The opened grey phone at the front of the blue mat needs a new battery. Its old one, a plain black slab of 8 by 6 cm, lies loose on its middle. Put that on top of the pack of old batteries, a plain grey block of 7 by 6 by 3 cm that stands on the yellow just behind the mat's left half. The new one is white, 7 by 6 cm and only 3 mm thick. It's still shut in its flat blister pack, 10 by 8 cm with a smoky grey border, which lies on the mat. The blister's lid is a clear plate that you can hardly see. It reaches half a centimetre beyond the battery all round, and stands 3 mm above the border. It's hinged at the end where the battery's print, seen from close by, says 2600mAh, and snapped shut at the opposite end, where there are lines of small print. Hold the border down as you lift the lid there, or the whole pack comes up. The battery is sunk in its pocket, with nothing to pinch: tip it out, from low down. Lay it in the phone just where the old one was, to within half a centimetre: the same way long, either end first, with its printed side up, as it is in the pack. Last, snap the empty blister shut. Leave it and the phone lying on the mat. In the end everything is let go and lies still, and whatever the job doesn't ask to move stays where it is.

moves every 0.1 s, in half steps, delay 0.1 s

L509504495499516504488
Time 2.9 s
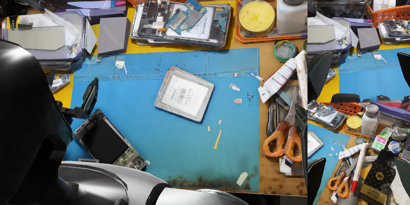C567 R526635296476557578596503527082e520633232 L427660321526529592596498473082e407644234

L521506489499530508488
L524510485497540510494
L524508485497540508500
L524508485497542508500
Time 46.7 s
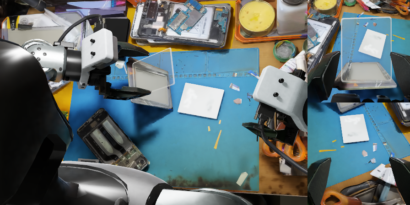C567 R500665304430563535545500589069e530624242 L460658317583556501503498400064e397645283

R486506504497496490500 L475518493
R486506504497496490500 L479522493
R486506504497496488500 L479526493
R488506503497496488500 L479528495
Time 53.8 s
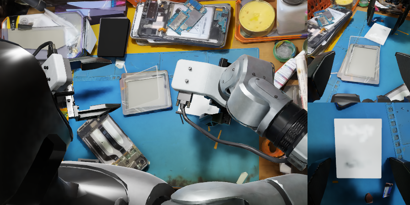C567 R481681311456589514532500595069e525631269 L445660315590540518520499402077e390646263

R500500498500500500474
R500500498500500500486
R500500498500500500489
R498500498500500500489
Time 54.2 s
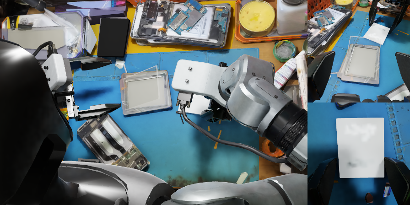C567 R481681311457589514532500595056e525631269 L445660315590540518520499402077e390646263

R500500498500500500489
hold
hold
hold
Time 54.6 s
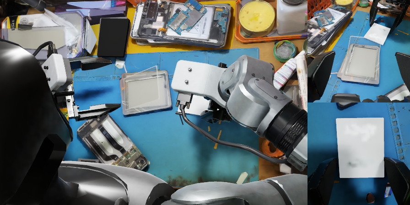C567 R481681311457589514532501595056e526631268 L445660315590540518520499402077e390646263

hold
R500488500501500504490 L502496500498498496491
R500476500499502508490 L502494500495498495491
R498464502498504512490 L502494500493498491495
R495460505498504514490 L502494500491498491500
R496466502498504512490 L502494500491498491500
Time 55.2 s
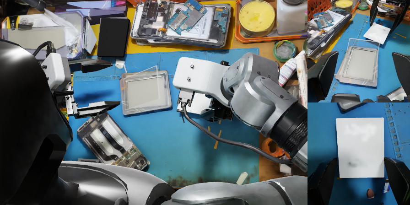C567 R481677311452587514533504594056e527630267 L446659315591537518521495402068e391646262

R494466503498506516490 L502492500489498491500
R492464501495508521490 L504492499488498487500
R490462503495510527490 L504490501486498486500
R493472505498506518490 L502494502491500491500
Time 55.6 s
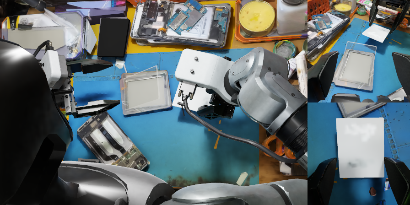C567 R480672310445582513536510593056e527630266 L446657315593532517521489403068e391647263

R491472505497508523490 L502492500489500489500
R487470506494510531490 L504488498484498484500
R488474503495508527490 L504490499486498486500
R487474506496510529490 L504488499486498486500
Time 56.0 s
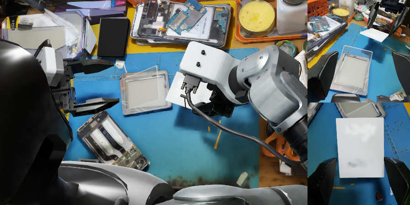C567 R479668310434574513539518590056e527631264 L447656314595526515521480404068e392647263

R484472504494510533490 L504488499484498484500
R482470504491514539490 L506484499481498480500
R482466504491514541490 L506482499479498478500
R480466505491514541490 L508482499479498478500
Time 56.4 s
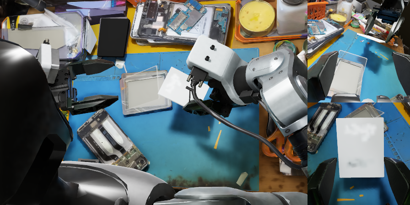C567 R476664310422561515540531586056e526633261 L448653314597517514519469407068e394648263

R480468505491514541490 L508482499479498476500
R480468505491514541490 L508482499479498478500
R482468502491514541490 L508482499479498478500
R482468502491514543490 L508480501479498478500
